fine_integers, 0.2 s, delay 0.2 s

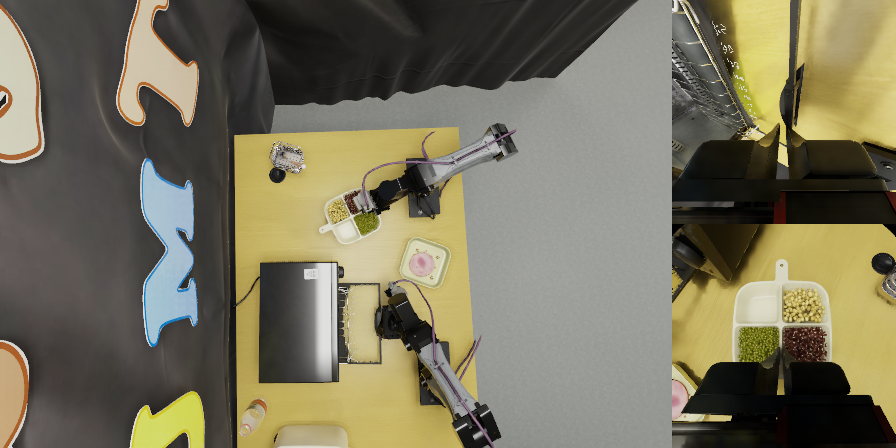R 198 -229 81, 74 32 -59, 39 -92 -1, 4. L 163 158 71, 43 -5 -90, -90 5 -43, 9. Camera 294 -48 1384, 0 -11 -99, -100 4 0
19755,-22858,8055,-25925,-5194,-13158,391,16279,15841,7053,-19327,20467,-4904,888

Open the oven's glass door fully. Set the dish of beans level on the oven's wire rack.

15389,-21199,11838,-26066,-4117,-13656,0,22155,18270,19414,-21315,17612,-7838,3023
